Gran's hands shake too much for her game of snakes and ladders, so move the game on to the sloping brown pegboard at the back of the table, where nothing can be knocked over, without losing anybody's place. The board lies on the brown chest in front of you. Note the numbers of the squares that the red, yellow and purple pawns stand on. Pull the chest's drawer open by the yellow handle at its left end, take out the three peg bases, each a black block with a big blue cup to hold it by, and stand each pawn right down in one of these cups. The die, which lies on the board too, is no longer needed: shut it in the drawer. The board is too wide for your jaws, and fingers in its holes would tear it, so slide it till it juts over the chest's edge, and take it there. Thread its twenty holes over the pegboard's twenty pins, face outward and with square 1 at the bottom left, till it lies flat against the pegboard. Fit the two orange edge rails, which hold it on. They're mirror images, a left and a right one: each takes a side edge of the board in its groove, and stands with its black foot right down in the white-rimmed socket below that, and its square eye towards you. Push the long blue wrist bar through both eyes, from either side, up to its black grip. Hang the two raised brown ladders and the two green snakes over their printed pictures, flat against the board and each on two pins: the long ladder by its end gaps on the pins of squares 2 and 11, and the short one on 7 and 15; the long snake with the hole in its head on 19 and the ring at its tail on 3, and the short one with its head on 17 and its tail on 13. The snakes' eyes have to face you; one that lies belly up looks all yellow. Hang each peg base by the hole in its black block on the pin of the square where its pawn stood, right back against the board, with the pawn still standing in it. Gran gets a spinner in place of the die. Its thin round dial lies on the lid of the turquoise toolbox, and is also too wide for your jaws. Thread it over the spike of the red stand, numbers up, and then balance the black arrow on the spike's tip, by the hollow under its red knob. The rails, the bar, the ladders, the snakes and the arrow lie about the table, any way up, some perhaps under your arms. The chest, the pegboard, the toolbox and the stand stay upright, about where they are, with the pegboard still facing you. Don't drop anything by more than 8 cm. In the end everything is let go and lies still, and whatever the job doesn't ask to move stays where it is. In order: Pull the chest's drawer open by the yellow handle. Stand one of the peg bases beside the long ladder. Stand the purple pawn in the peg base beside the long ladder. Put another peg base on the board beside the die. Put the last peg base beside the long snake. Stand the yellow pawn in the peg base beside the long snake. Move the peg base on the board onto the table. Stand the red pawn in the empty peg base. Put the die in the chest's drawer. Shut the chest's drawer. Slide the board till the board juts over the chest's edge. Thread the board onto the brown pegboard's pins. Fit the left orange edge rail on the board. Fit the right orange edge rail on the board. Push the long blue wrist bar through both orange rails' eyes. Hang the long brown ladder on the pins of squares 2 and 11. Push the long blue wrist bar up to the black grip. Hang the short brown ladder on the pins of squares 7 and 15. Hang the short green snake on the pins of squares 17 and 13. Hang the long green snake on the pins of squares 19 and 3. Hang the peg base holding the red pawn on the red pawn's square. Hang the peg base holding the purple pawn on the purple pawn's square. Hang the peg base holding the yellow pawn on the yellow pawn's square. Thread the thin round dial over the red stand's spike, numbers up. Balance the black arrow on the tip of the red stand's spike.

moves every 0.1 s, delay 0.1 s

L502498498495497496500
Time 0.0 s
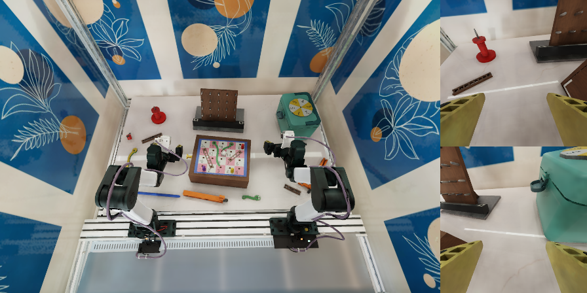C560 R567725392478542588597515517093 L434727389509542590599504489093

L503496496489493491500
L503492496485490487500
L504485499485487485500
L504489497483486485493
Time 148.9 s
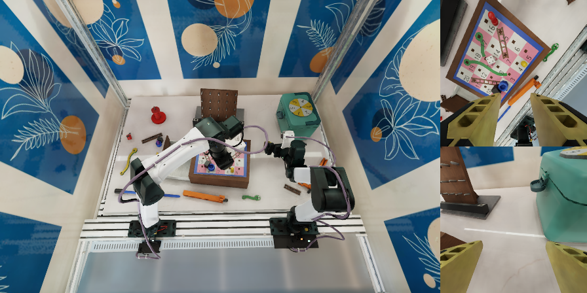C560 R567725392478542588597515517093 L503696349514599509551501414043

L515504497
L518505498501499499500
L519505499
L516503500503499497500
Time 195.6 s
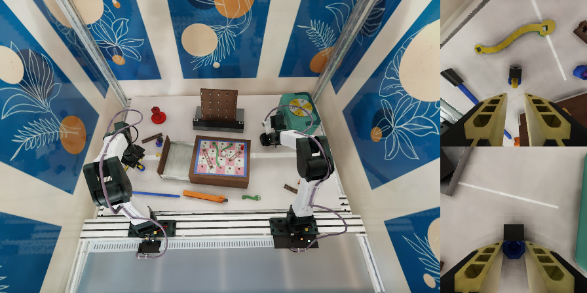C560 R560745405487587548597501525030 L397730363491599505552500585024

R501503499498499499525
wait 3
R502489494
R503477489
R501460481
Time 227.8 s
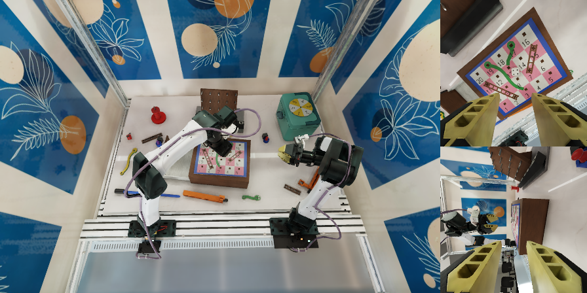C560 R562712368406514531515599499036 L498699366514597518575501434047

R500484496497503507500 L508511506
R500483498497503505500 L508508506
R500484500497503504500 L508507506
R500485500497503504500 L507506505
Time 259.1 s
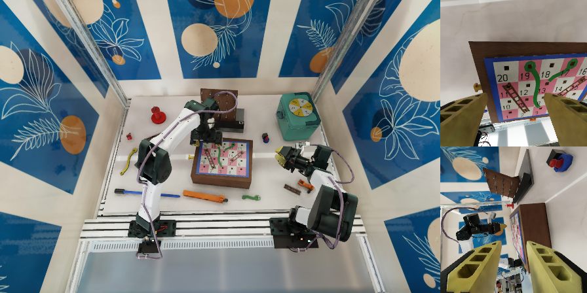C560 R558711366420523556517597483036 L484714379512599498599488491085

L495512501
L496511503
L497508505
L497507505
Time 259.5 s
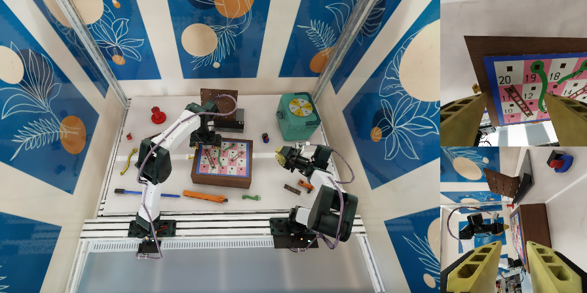C560 R558711366420523556517597484036 L482718378510599496599490491085

L497506505
L498505505
L499503504
L499503504
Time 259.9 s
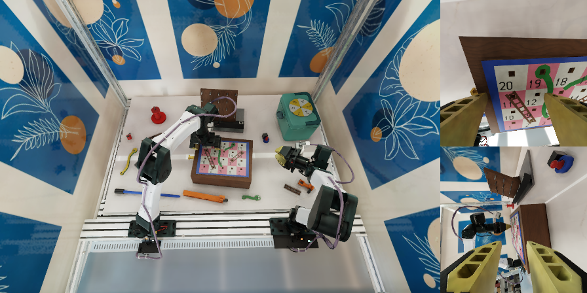C560 R558711366420523556517597484036 L482721378510599496599490492085

L499505503
L498505503
L499505503
L499505503
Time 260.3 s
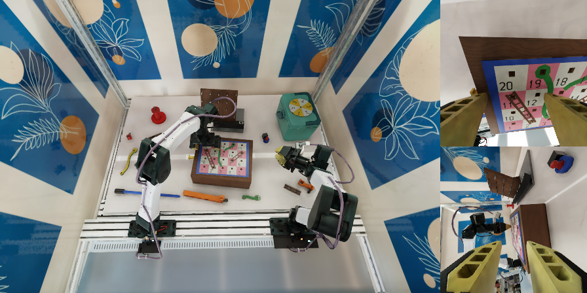C560 R558711366420523556517597484036 L482721378511599497599489492085

L499505503
L499505503
L499505503
L499505503
L499505503
L499505503
L499505503
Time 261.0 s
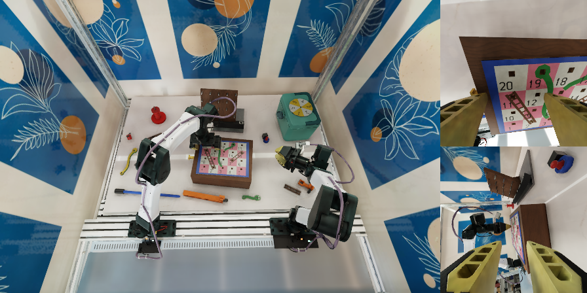C560 R558711366420523556518597484036 L482721378511599498599489492085

L499505503
L499505503
L499505503
L499505503
L505506504
L511507504500502500500
L517507506500506500500
L522506508500508500500
L525506508500511500500
L526506504499513500500
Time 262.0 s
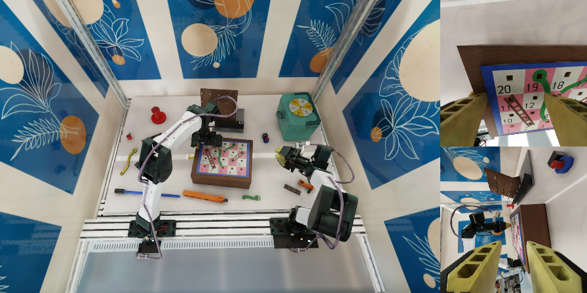C560 R558710366420523556518597485036 L484721380510599499599490490085

L527506501498515499500
L527506499498515499500
L522506497497512499500
L521506495497511499500
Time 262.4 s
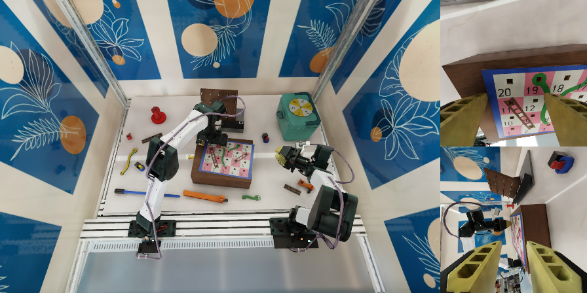C560 R558710366420523556518597485036 L490721383509600500598491480085

L520506495496511499500
L521506494496511498500
L518506493496509498500
L517506492496509498500
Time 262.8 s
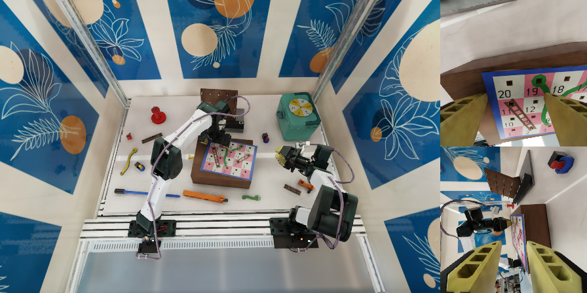C560 R558710366420523556518597485036 L493721384508600500596492474085

L519506492495509498500
L521506493496510498500
L521506492495510498500
L517506490495509498500
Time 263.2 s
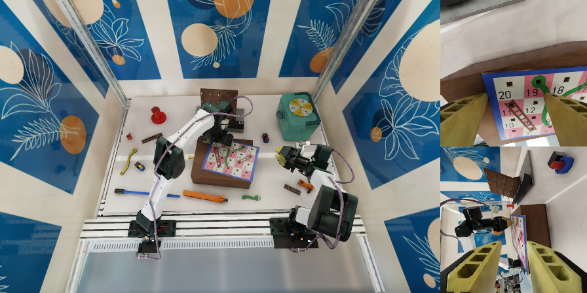C560 R558710366420523556518597485036 L496721384508600501595492469085

L514506490495507498500
L512506489494505498500
L512506489494505498500
L511506489494505498500
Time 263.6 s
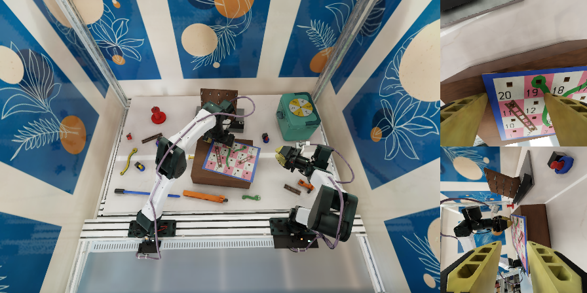C560 R558711366420523556518597485036 L497721385508600501594492467085

L511506489495505498500
L512506489495504498500
L511506489495504498500
L511506489495504498500
L511506489495504498500
L511506489495504498500
L512506489495504498500
L511506490495504498500
L510506491495503498500
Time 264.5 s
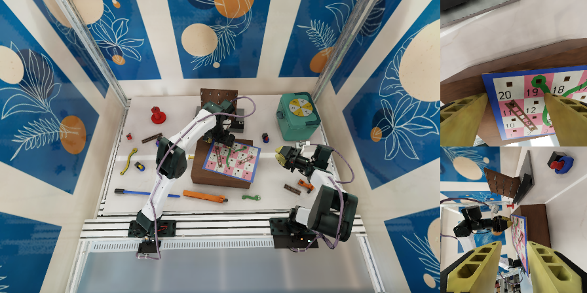C560 R558711366420523556518597485036 L498721384508600501593492465085

L507506492495502498500
L506506493495502499500
L506506493495502499500
L506506493495502499500
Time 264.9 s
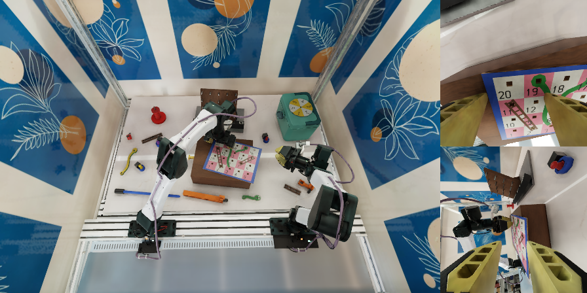C560 R558711366420523556518597485036 L498721384509600500593492465085

L506506493495502498500
L506506493496502498500
L506506493496502498500
L506506493496502498500
L506506493496502498500
L506506493495502498500
L506506493496502498500
L503493493496501498500
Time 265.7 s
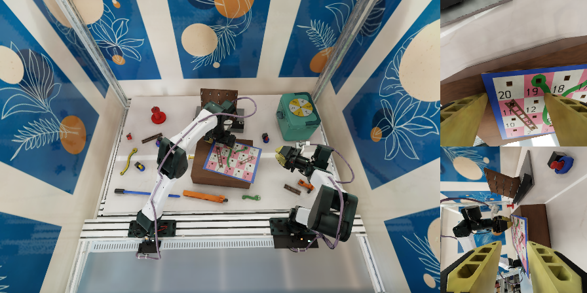C560 R558711366420523556518597485036 L498721384508600500593492464085

L500481493497501498500
L501468501500501495500
L500457509505501493500
L497464509505501495500
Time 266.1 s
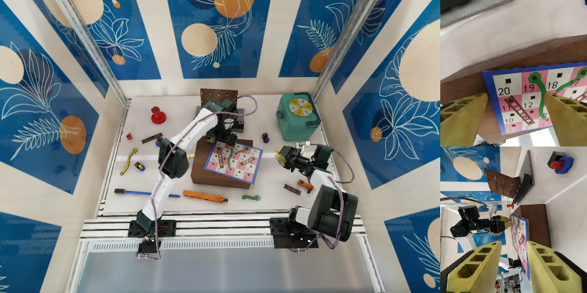C560 R558711366420523556518597485036 L501717384513599499592488463085

L491471516507501493500
L485476525510502491500
L484480525509501491500
L476472529514502487500
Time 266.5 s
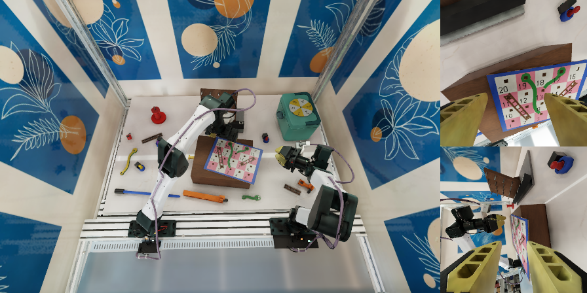C560 R558711366420523556518597485036 L501713387519598502590483460085

L472460530518505483500
L474455527519506483500
R495503503501497503500 L471453531522507481505
R491506506503493506500 L468460527522509482505
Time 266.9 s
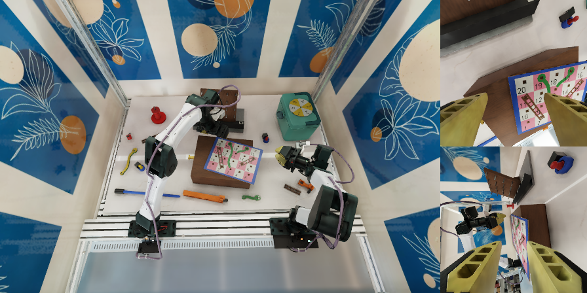C560 R558711366420523556518597485036 L492711393530595507587476456086

R489506507503492507500 L468467520520509484500
R485504506505489509500 L465465522523510484500
R483501505507487511500 L465463522525512483500
R484501503507488510500 L471463519524511486500
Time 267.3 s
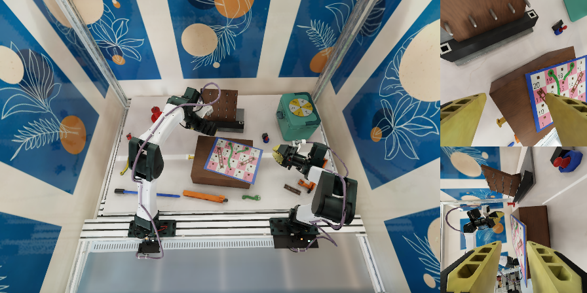C560 R556714370416519551514598487036 L480710396543589513580469448089

R489497498506491507500 L470461521527511486500
R493492493505494504500 L469461521529513486500
R495494490503496503500 L478464516525510489500
R495498489500497503500 L476461522527510489500
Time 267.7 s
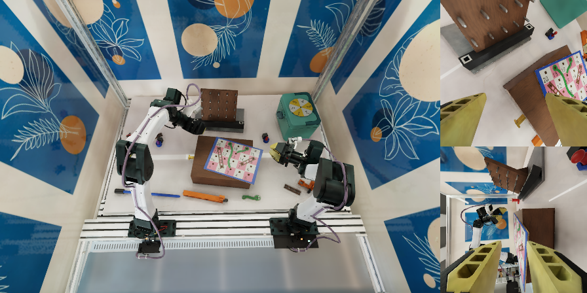C560 R554714373412512547510599494036 L470707401555581522571468437089

R496500489498497503500 L477460524530511489500
R495502489497497503500 L478461528532512490500
R495502489497497503500 L478462529531510491500
R496502489497497503500 L484463527529509493500
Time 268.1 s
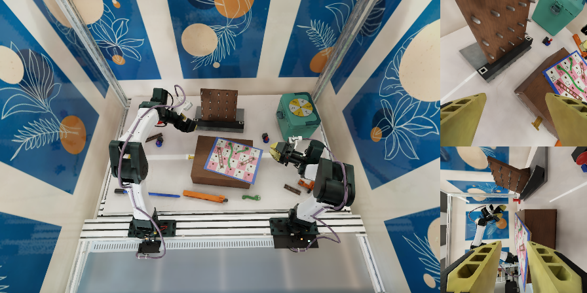C560 R554714373412511547510599495036 L463704407564570530562475426089

R496502489497497503500 L493471524525508494500
R496503489497497503500 L497478521521507495500
R496503489497497503500 L498485519517505496500
R496503489497497503500 L496490518513503497500
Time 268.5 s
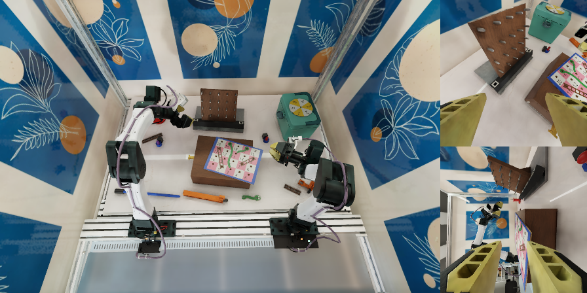C560 R553713373412510546509599496036 L461698412571560538555487418089

R496503489497498503500 L495494517511502498500
R496503490497498503500 L494493516511502498500
R496504489497498503500 L494492516511501498500
R496504489496498503500 L493490516511501498500
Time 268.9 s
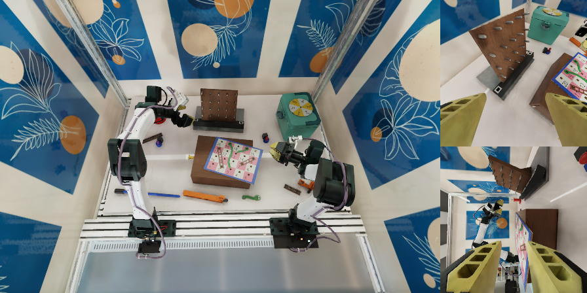C560 R553713373412510546509600496036 L462699415573556539552491415089

R496505489496497503500 L493490514510500498500
R496506489496497503500 L492490511508500498500
R496505489496498502500 L492490508507500499500
R496506489496498502500 L492490507505499499500
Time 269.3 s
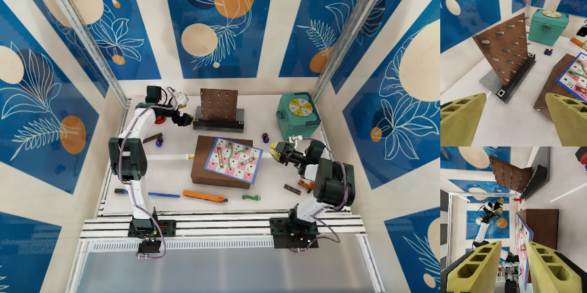C560 R553713373412509546509600497036 L463699418574554541551495414089

R496505490496498502500 L492491506505499499500
R496505490496498502500 L492491506505499499500
R496505490496498502500 L492491506505499499500
R496505490496498502500 L492491506505499499500
R496506490496498502500 L492492506504499499500
R496505490496498502500 L492492506504499499500
R497504492497498502500 L492492506504499499500
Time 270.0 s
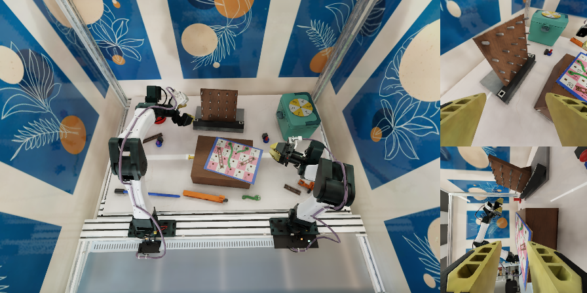C560 R553713372412510546509600496036 L463699418574553541550495414089

R497502493497498502500 L492491506504499499500
R498502493498498502500 L492491506504499499500
R498502494498498502500 L493491506504499499500
R498502494498499501500 L495491505504499500500
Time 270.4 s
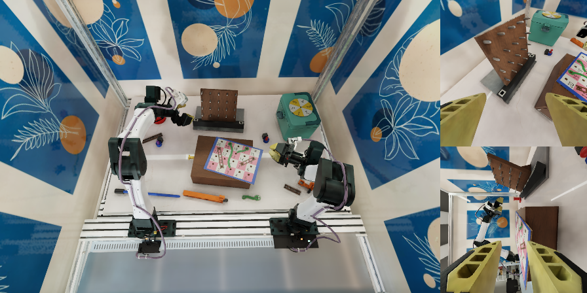C560 R553713372411509545508600495036 L462699418574553541551495414089

R498502495 L496491505504499500500
R498502495 L496491505504499500500
R498503495 L495491505504499500500
R498503495 L496491505504499500500
R498503495 L495491505504499500500
R498502495 L495491505504499500500
R498502495 L496491505504499500500
R498502495 L496491505504499500500
R499502495 L496491505504499500500
R499502495 L496491505504499500500
R499502496 L496491505504499500500
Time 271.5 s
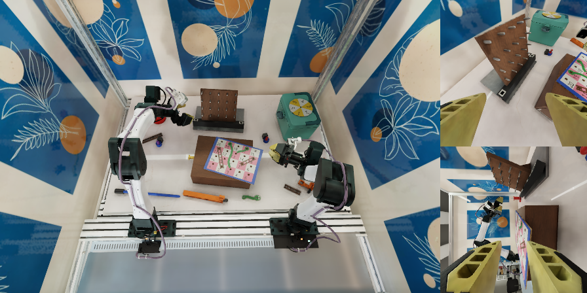C560 R553714371411509545508600494036 L462699418574553541551495414089

R499501497 L496492505504499500500
R499501497 L496493504503499500500
R499501497 L497493503
R499501497 L498494502
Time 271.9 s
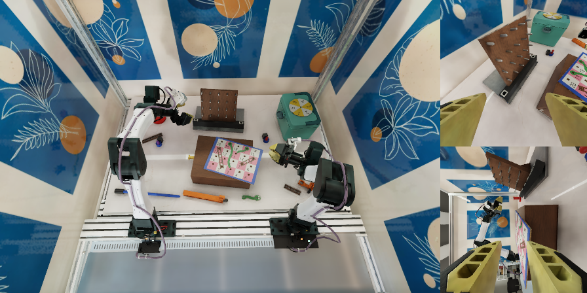C560 R553714371411510545508600494036 L461698419574552542551497414089

R499501497 L499494501
R499501496 L499494501
R499500497 L499494502
R499499498 L499494501
L499494501
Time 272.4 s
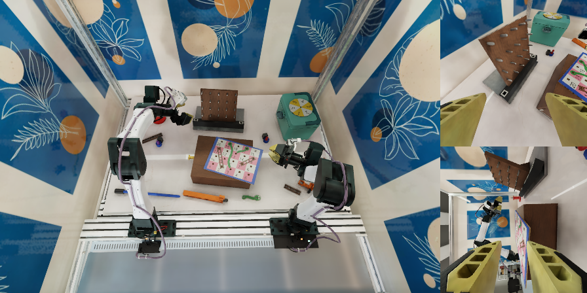C560 R552714371411510545507599493036 L461698419574552542551497414089

L499494501
L499494501
L499494501
L499494501
L499494501
R497507499499497500500 L499495501
R493515499499495499500 L499495501
R490520501499493498500 L500495501
R490523503499493497500 L500495501
R494516506500495497500 L500495501
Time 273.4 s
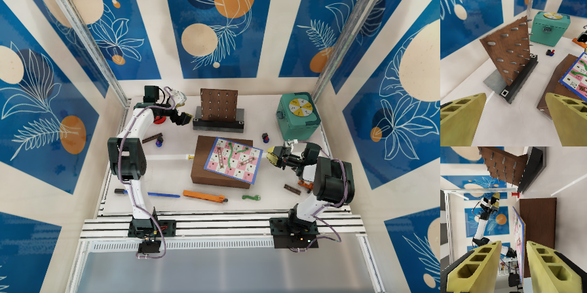C560 R550717369409511541508599492036 L461698419574552543551497414089

R494510507501496498500 L500495501
R493508508501496498500 L500495501
R492508509500496498500 L500495501
R495506509 L500495501
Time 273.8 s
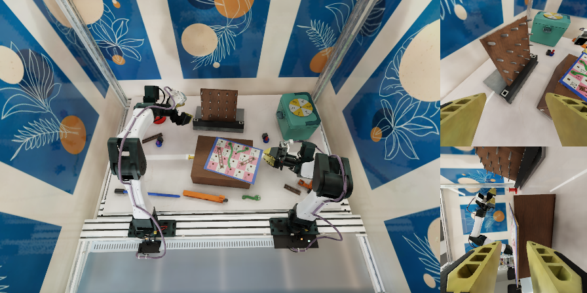C560 R547721369407513534511599492036 L461698419574552543551497414089

R496506509 L500495501
R496506509500499499500 L500495501
R495507511500499498500 L500495501
R495505512 L500497500
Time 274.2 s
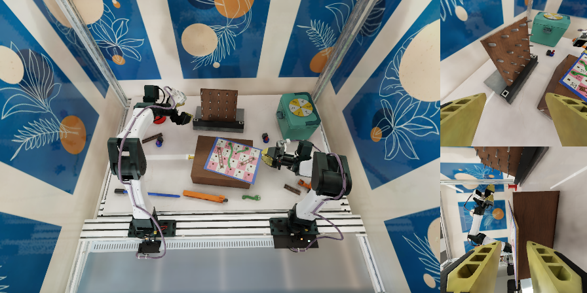C560 R544722369406513531511599492036 L461698419574552543551497414089

R498503513 L500498499
R501504513
R503504513
R503504513
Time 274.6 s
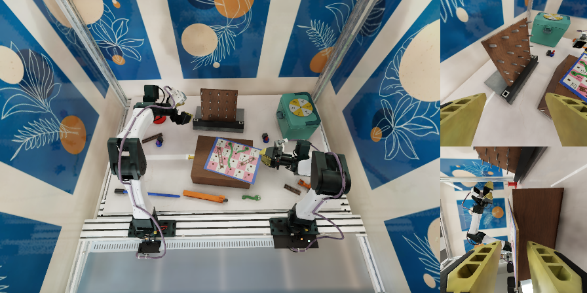C560 R542722368405513529511599492036 L461697419574552543551498414089

R503504513501502498500
R503504513
R503504513
R503504512
R503505511
R503504509
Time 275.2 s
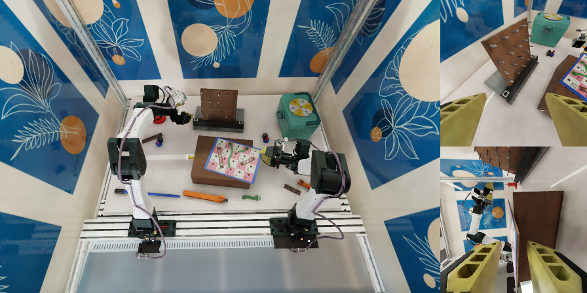C560 R542721370405513529512599493036 L461697419574552543551498414089

R502504507
R502504507
R502504507
R502504507
R502504507
R502504507
R502504507
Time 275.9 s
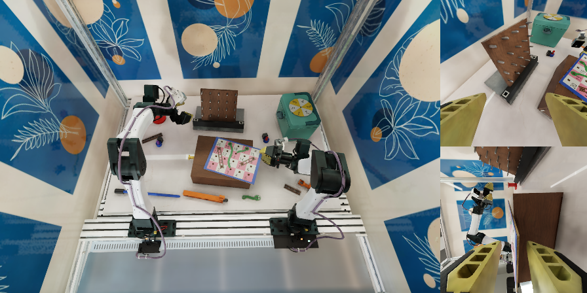C560 R543722370405513529512599493036 L461697419574551543551498414089

R502503506
R501502504
R501501502
hold
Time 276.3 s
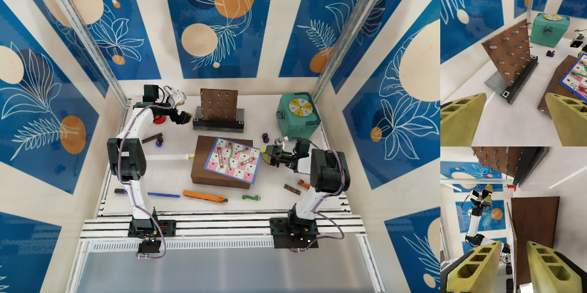C560 R543722372406514530513599492036 L461697419574551543551498414089

hold
R501501500500500500463
R501501500500500500463
R501501500500500500486
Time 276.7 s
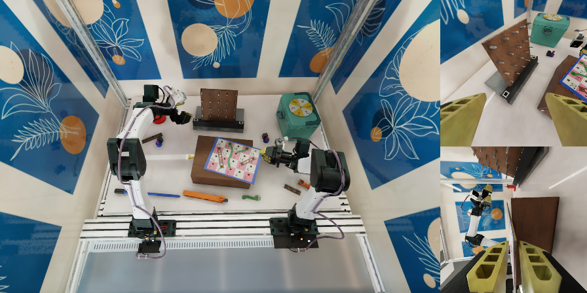C560 R543722372406514530513599493009 L461697419574551543551498414089

R501502500
R501503500
R501503500
R501503500
R501503499
R501503499
R501503499
R501503499
R501503499
R501503499
R500503499
R500503499
R500503499
R500503499
R500503499
R501503499
R501492500
R500481500499501502496
R500471500
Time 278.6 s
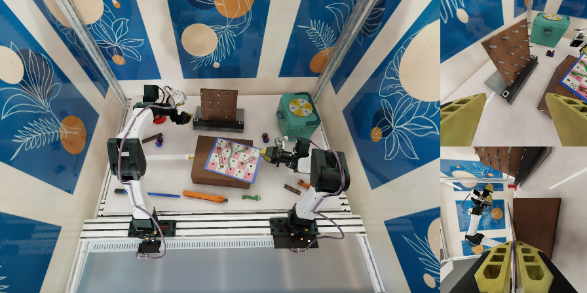C560 R543722372406514530513599494004 L461697419574551543551498414089

R500462499500501503496
R500456502502500503497
R499453506505499503497
R497454514511498501497
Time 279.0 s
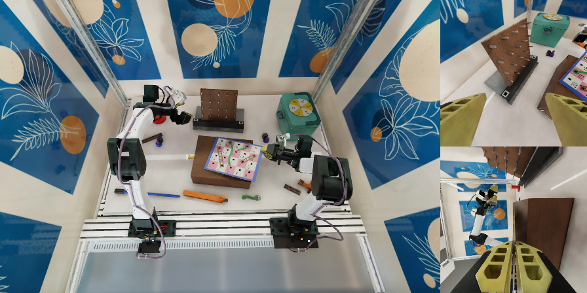C560 R543714372406513531512599495003 L461697419574551543551498414089

R496454519518497499498
R494453521522495498498
R492452522525495497498
R492450523528494496498
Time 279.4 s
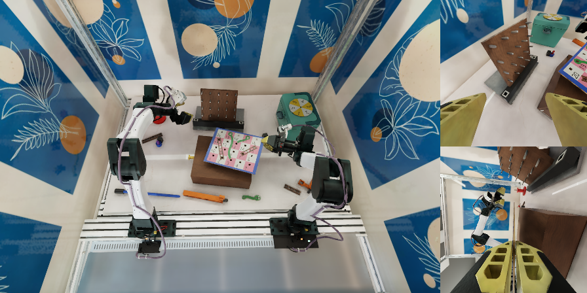C560 R543704379406510531513599506003 L461697419574551543551498414089

R492450524528494496498
R492452525528495496498
R491456525526495497498
R490459526525494497498
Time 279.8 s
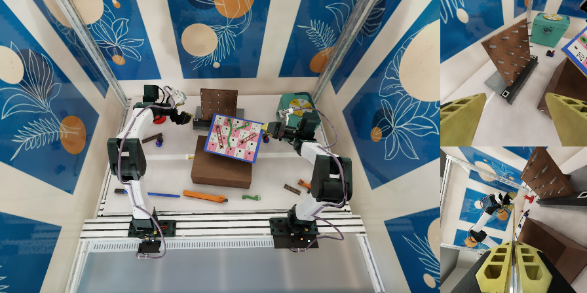C560 R541691389405507530517594531003 L461697419574551543551498414089

R490458528527494496498
R490458529529495496498
R490462528528495496498
R488471528527494496498
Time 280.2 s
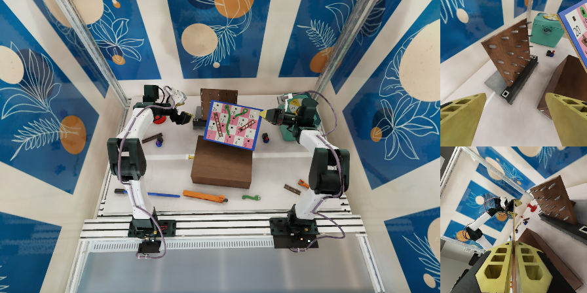C560 R539681399404504527519583552003 L461697419574551543551498414089

R487476530527494496498
R485484528527494496498
R484490526526493496498
R481501522526493495498
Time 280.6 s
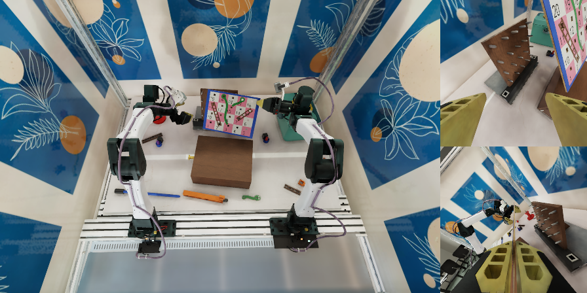C560 R536677411403503524519568570003 L461697419574551543551498414089

R480507517525493496498
R483506509521493497498
R485506503518494498498
R488501499518495498498
